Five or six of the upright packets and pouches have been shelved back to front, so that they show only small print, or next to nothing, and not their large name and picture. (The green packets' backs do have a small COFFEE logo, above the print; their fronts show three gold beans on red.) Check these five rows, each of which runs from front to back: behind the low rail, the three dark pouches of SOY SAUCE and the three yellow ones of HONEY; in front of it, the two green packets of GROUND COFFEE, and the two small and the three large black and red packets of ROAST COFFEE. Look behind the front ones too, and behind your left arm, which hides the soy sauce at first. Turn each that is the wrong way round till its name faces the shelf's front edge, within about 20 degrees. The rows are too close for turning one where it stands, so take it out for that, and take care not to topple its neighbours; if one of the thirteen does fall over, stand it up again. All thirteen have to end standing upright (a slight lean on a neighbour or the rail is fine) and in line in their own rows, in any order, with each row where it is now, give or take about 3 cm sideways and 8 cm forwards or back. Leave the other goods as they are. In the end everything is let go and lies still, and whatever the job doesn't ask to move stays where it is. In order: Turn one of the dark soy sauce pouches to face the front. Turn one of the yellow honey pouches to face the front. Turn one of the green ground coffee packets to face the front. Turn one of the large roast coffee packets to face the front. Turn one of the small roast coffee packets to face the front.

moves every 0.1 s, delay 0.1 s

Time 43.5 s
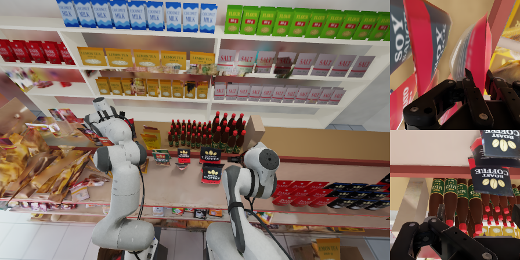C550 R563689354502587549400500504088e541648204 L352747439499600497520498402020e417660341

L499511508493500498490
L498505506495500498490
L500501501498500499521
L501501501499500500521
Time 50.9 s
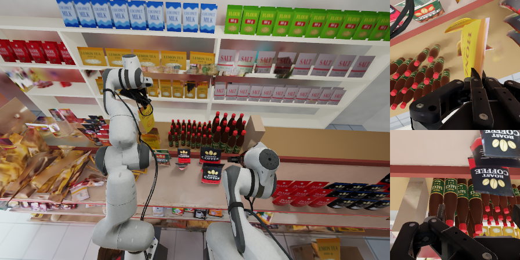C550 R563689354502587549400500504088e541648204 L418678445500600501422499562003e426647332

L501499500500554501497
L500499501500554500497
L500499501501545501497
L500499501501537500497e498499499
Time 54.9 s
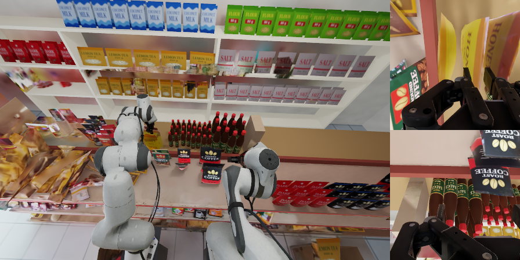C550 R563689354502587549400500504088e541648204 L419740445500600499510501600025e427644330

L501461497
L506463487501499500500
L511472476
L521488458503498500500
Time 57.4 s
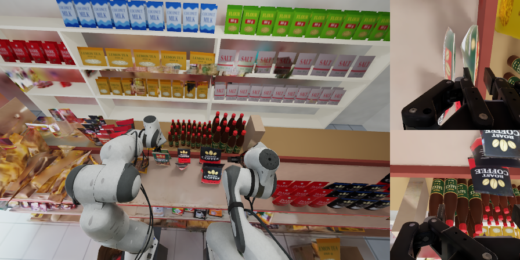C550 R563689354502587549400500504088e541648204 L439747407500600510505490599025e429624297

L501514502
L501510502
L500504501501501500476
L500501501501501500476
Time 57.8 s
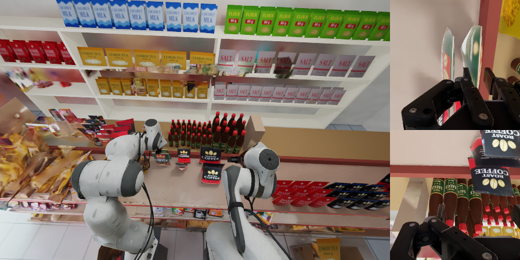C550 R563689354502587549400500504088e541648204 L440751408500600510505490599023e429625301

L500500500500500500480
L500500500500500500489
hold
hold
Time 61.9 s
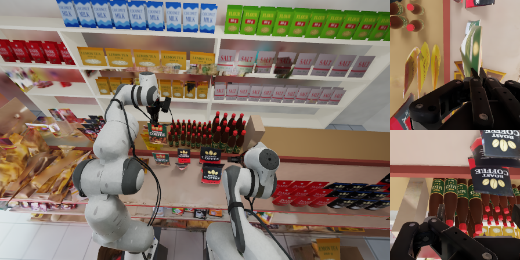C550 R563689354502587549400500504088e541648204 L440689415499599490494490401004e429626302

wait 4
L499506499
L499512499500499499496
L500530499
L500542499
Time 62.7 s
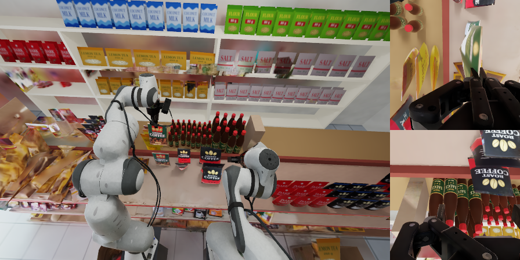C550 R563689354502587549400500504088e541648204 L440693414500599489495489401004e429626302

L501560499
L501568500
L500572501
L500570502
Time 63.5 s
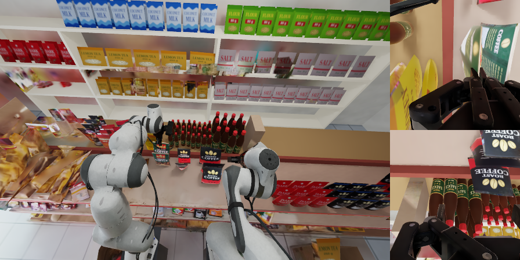C550 R563689354502587548400500504088e541648204 L440745414500599489495489401004e431630310

L500523501
L500516501
L501506501
L500502501
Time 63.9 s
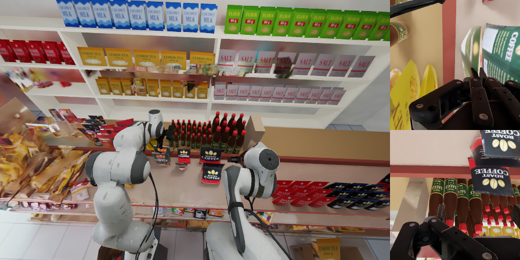C550 R563689354502587548400500504088e541648204 L440751414500599490495490401004e431632313

L500502501500499500520
L500502500500499500520
L500502500500500500518
L501501500500500500509
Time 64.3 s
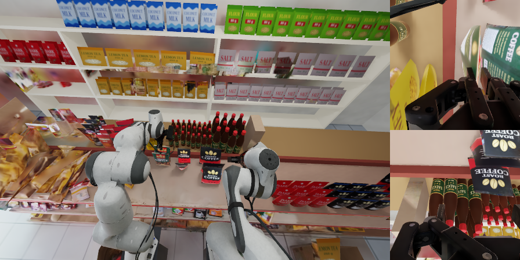C550 R563689354502587548400500504088e541648204 L440752414500599489496489401023e431632314

hold
hold
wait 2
R497505503498505503460 L500494501
R493509506497510505460 L500488502
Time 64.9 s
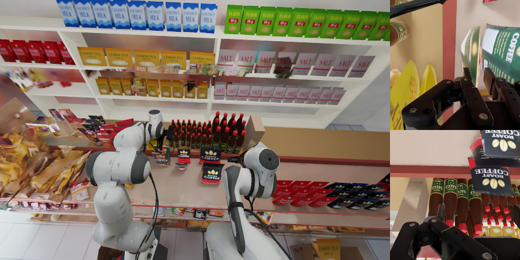C550 R562689354502588548400498507086e540646207 L440751414500599490496490401024e431631313

R485522515492523511460 L499472502500501500500
R479529522489533515460 L498462501
R473543529485542516469 L488456496502510500516
R469549532484549516478 L478458491503518501516
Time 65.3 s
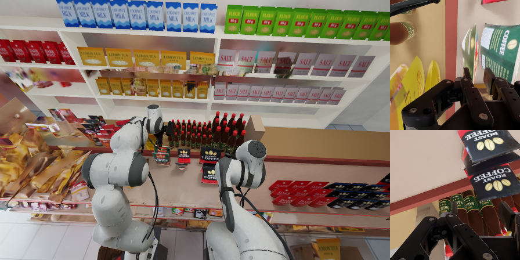C550 R556700359502593536411485544053e536638217 L439740415500600491492491401026e430629309

R469551530484550513487 L461460482506529501512
R480531521491531507500 L472476485504520501500
R481530520491530506500 L468477481506523500500
R487519511494523505500 L483490492504518501500
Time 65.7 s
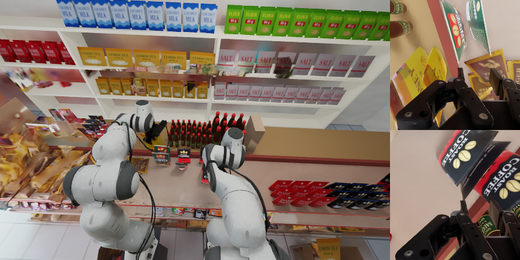C550 R545718369501599516461485591035e531624245 L427725410497600499455498411040e426623294

R481526518491525503500 L466470483507524501500
R491512512495518501500 L477477487504520501500
R484519514492522501500 L466465481506525501500
R491511509495517501500 L477480488504521502500
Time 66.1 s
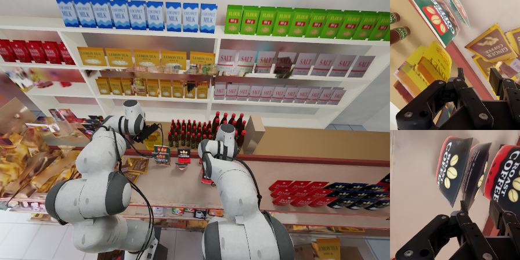C550 R540726374501600506487494599035e532622257 L416715405497600507433503426040e424621283

R492511510495510501500 L465468483506525502500
R500502505499505500500 L477480487504520502500
R496505504498507500500 L466468482506525502500
R495505503498506500500 L478480487503521503500
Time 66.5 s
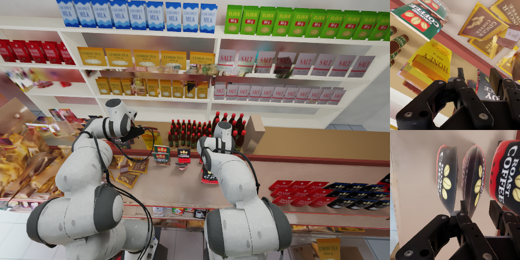C550 R537730377500600501505499600035e533621265 L403703399498599517409505459040e421620270

R498503503 L467474483505524504500
R502499502 L462473480505533506500
R500499500 L464475481505528504500
L475483484503518502500
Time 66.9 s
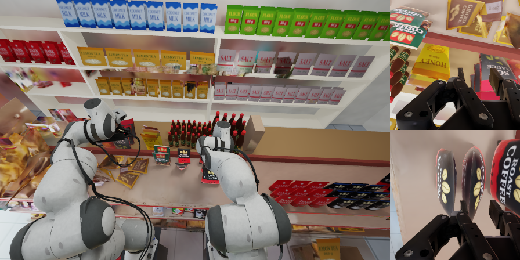C550 R537730378500600500507500600035e534621266 L387691392500597525400501497040e418621262

L495495496501509501500
hold
hold
hold
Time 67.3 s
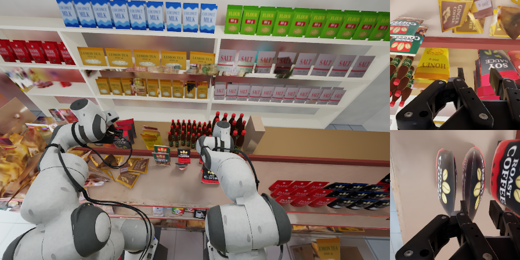C550 R536731378500600500507500600035e534621267 L386690391501597526400500504040e417621258

hold
R500506500
R499513501
R499527502
R499536503
R500534502
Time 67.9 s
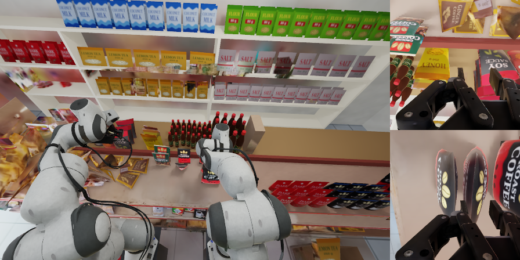C550 R536740378500600499507501600035e536621271 L386690391501597526400500504040e417621258

R500527502
R500515501
R500511501
R500505501501500500465
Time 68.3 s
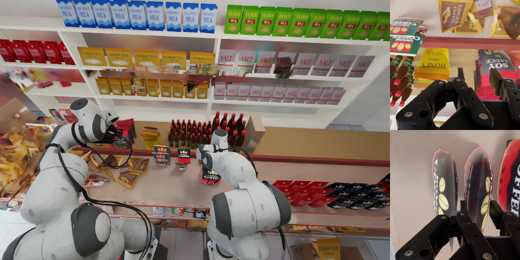C550 R536747378500600499507501600035e538621276 L386690391501597526400500504040e417621258

R500502500501500500465
R500500499500500500467
R500499500500500500477
R500500500500500500483
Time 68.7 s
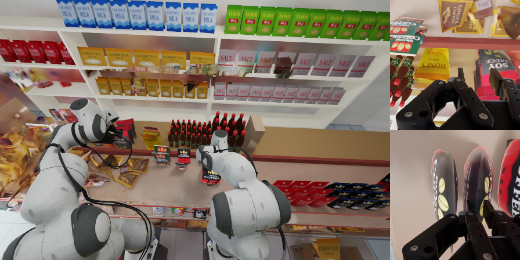C550 R536748378500600500507500600016e538621276 L386690391501597526400500504040e417621258

R500499500500500500485
R500499501500500500486
R500499501500500500487
R500499501500500500488
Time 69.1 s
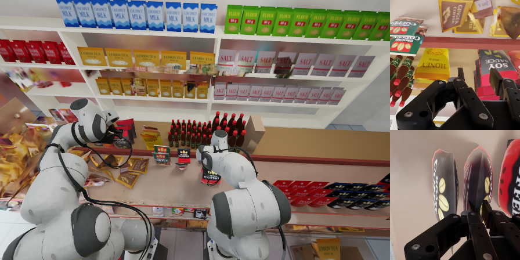C550 R536748378500600500506500600012e538621276 L386690391501597526400500504040e417621258

R500494501
R500488500
R500473500
R500462499
R499446499
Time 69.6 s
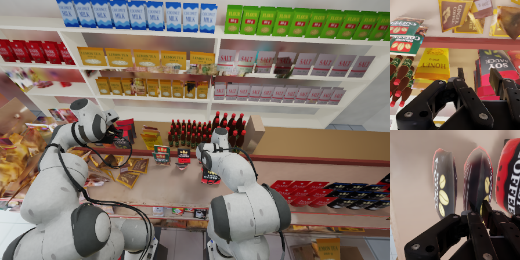C550 R536739378501600500507500600012e536621270 L386690391501597526400500504040e417621258

R498438499
R499431500500498501490
R499430500500496501490
R500438501499485501490
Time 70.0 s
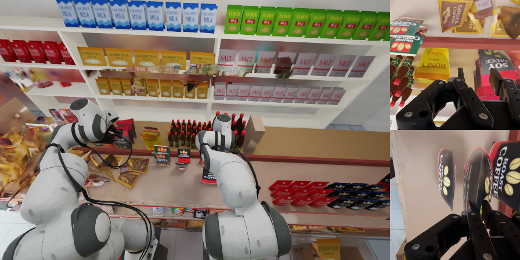C550 R536715378501600501505499600012e532621261 L386690391501597526400500504040e417621258

R499446502499475501490
R501464505499463500490
R501476507500453500490
R500492507500449500490
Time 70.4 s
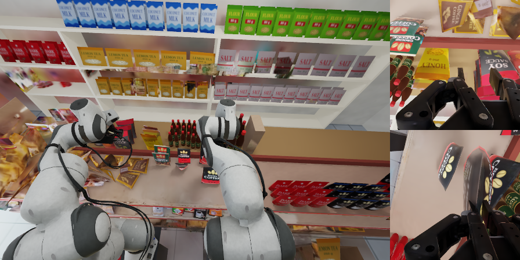C550 R536694379501600500451500587012e534621259 L386690391501597526400500504040e417621258

R501498507500448501490
R502500506499447500490
R501500508500446500490
R500499508500447500490
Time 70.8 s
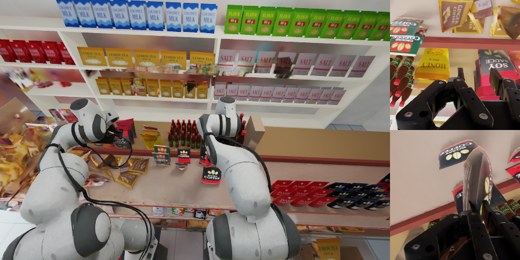C550 R536694382501600500403501525012e538620261 L386690391501597526400500504040e417621258

R500500507500447501490
R501500508500446501490
R501500509500446501490
R501500508500446500490
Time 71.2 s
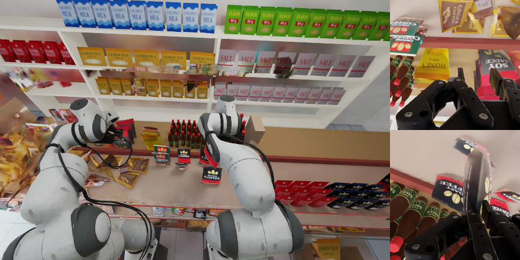C550 R536694383500600500410500457012e540620263 L386690391501597526400500504040e417621258

R500499508500445500490
R500500507500450500490
R501500507500454501490
R501500506500467501490
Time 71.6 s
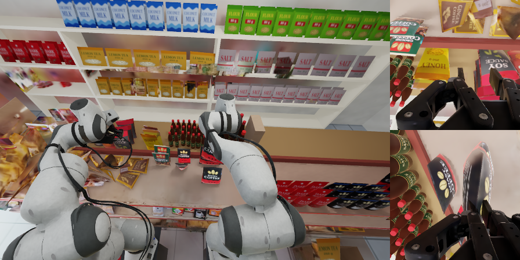C550 R536694386500600500466500406012e542620266 L386690391501597526400500504040e417621258

R501500505500479500490
R500500503500489500490
R499500502500497500490
hold
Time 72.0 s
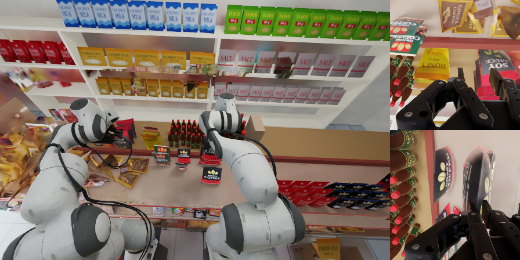C550 R536694387500600500493500400012e543620267 L386690391501597526400500504040e417621258

hold
hold
hold
hold
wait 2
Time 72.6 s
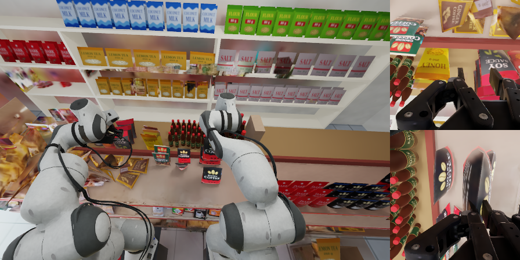C550 R536694387500600500493500400012e543620268 L386690391501597526400500504040e417621258

hold
R500507501
R500513501499499500490
R500531502498498500490
R500543502497498500490
R501560502
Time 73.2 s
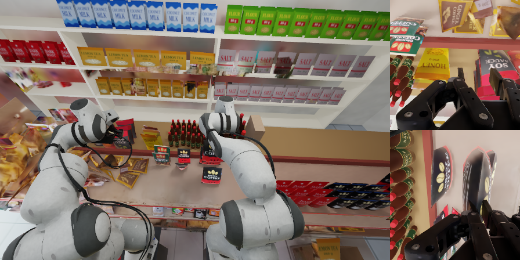C550 R536705388500600496495496400012e544620271 L386690391501597526400500504040e417621258

R501566501
R501566499
R501562499
R501551500
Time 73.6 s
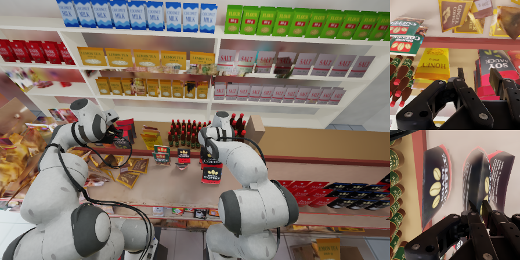C550 R536732388500600496495496400012e544621279 L386690391501597526400500504040e417621258

R501544500
R501532500
R500525500
R501514500
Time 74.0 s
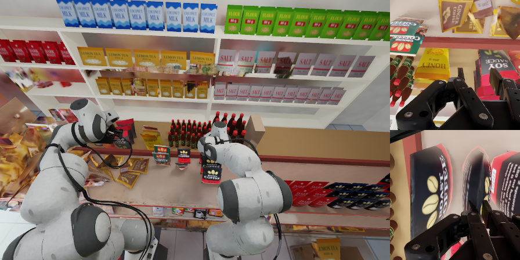C550 R536747388500600496495496400012e544622286 L386690391501597526400500504040e417621258

R501507499
R501502499501500499521
R500502499501500499521
R500502498501500499521
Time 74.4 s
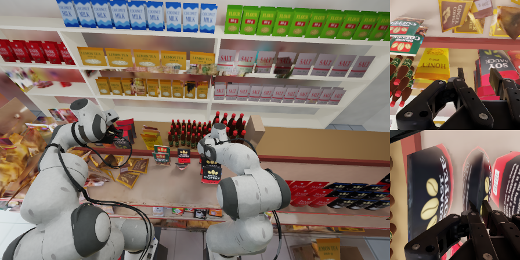C550 R536748388500600497495497400020e544623287 L386690391501597526400500504040e417621258

R501502497500500500512
R501501498
R501501498
hold
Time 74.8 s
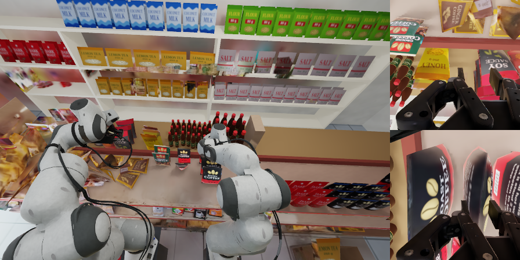C550 R536749388500600497494497400033e544623287 L386690391501597526400500504040e417621258

hold
R500494500
R500487500
R499472500
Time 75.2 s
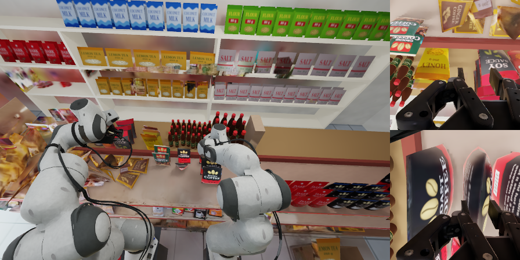C550 R536746388500600498495498400033e544622285 L386690391501597526400500504040e417621258

R498462500
R485463499501500500500
R473471497502500500500
R452488494504501500500
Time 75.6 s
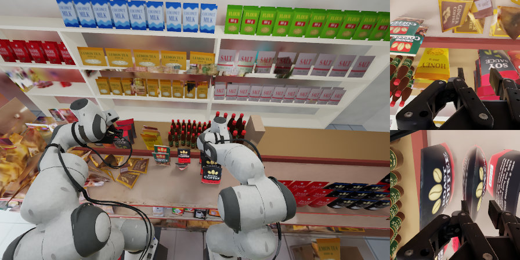C550 R530732388500600500495500400033e543621278 L386690391501597526400500504040e417621258

R442495492506501500500
R433501491507501500500
R432502491508501500500
R434510493508501499500
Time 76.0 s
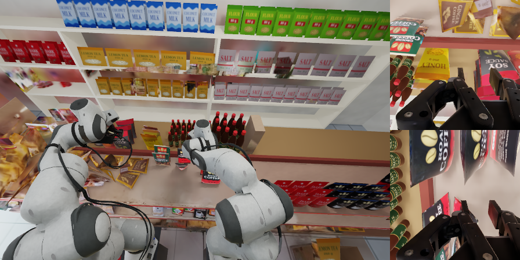C550 R503731385500600509494509401033e539621275 L386690391501597526400500504040e417621258

R435519493507502499500
R448529495506502499500
R460531499505501500500
R481524502
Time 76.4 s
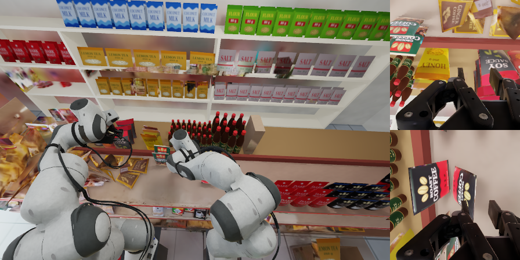C550 R481740382501598518492518402033e536622280 L386690391501597526400500504040e417621258

R490517501
R499505502
hold
hold
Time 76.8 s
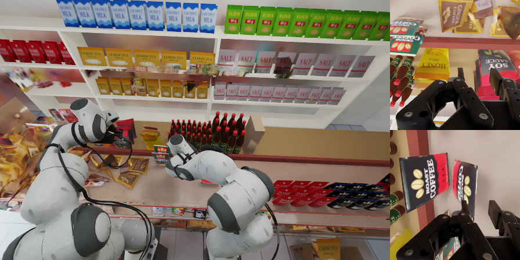C550 R479744383501598519492519402033e535623285 L386690391501597526400500504040e417621258

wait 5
R500507501
R500513503500499500500
R499526506
R500533508
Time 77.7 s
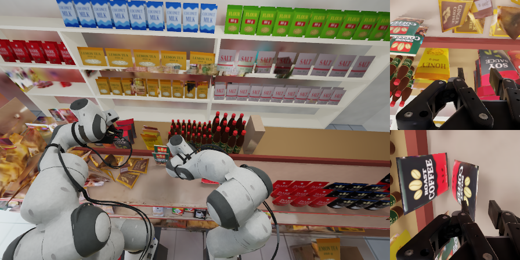C550 R479750383501598519493519402033e534624289 L386690391501597526400500504040e417621258

R500532508
R500525507
R500514505
R499509502
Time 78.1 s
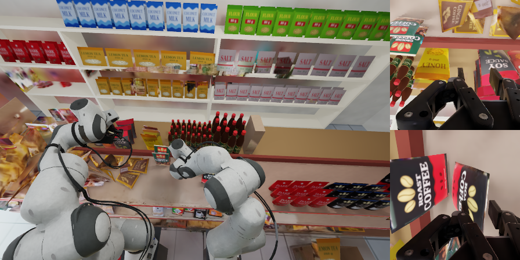C550 R479761386501598519493519402033e533627297 L386690391501597526400500504040e417621258

R499503502501499500468
R499500501501499500468
R500499501500500500470
R501499500500500500479
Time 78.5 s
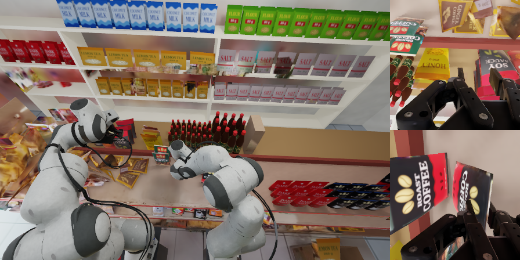C550 R479762386501598519494519402012e533628299 L386690391501597526400500504040e417621258

R500499500500500500488
R499499500500500500492
R500499500500500500492
R500499500500500500492
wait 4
R500498500
R500495500
R500490496500503500492
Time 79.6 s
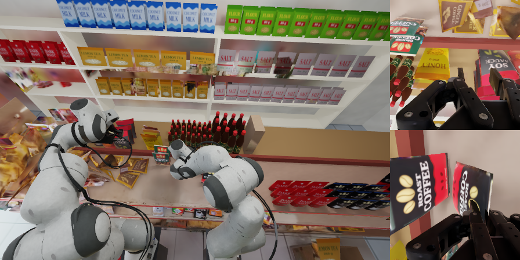C550 R479761386501598519494519402009e533627297 L386690391501597526400500504040e417621258

R500486491500506500492
R500488486500518500492
R500492484500528500492
R500498488500540500492
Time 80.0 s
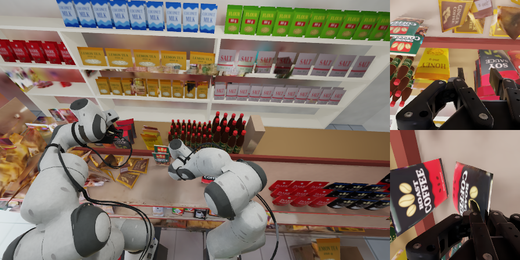C550 R479756381505598518469518407009e533626293 L386690391501597526400500504040e417621258

R501500494500549499492
R501501500500553499492
R498501502500554499492
R499501502500555499492
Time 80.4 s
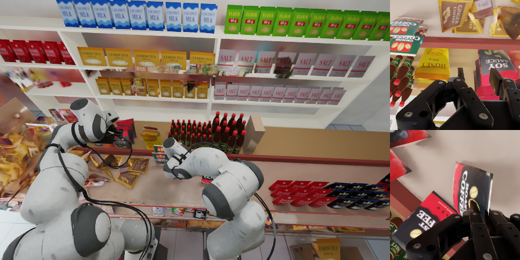C550 R479756379515598510418518445009e531626294 L386690391501597526400500504040e417621258

R499500501500554499492
R498500501500553499492
R499501501500553500492
R499501501500553500492
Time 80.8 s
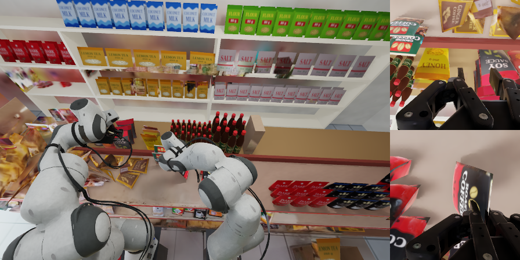C550 R479756379518598494407519533009e528629300 L386690391501597526400500504040e417621258

R499501501500553500492
R498501504499553499492
R498501509499553500492
R499501522500547500492
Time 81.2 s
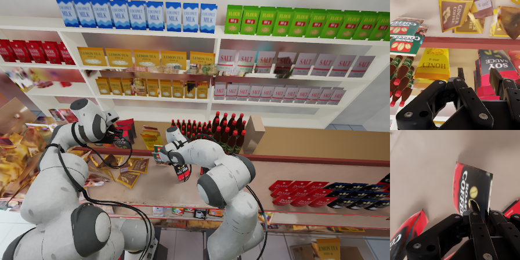C550 R479756380508598482460519590009e528631304 L386690391501597526400500504040e417621258

R500501530500541500492
R499501528500529499492
R500502521499519499492
R499501509500509499492
